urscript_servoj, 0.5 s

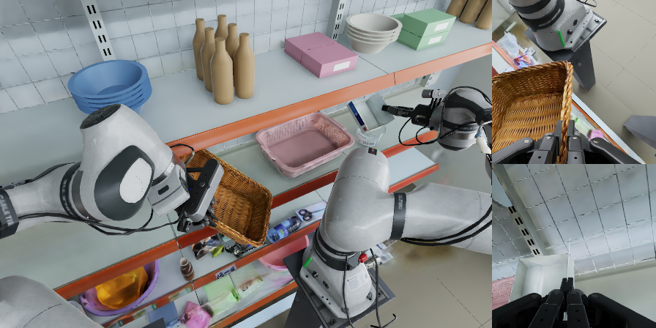R joints 39 -81 -105 -115 -3 141 -76, 364 -833 186, 93 22 -29, 11 -93 -35, 3. L joints -56 -47 0 -169 -27 132 98, 140 -12 260, -15 -38 -91, -68 71 -18, 11. Camera -223 75 839, 62 -31 -72, -44 -90 0
servoj([0.6766, -1.4066, -1.8288, -2.0120, -0.0594, 2.4557, -1.3280]) # right
rq_move(247) # right
servoj([-0.9706, -0.8264, 0.0056, -2.9468, -0.4632, 2.3079, 1.7116]) # left
rq_move(224) # left

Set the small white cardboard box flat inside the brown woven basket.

servoj([0.6788, -1.3759, -1.8355, -2.0110, -0.0092, 2.4414, -1.3843]) # right
rq_move(255) # right
servoj([-0.9791, -0.8315, 0.0083, -2.9377, -0.4680, 2.3231, 1.7246]) # left
rq_move(254) # left
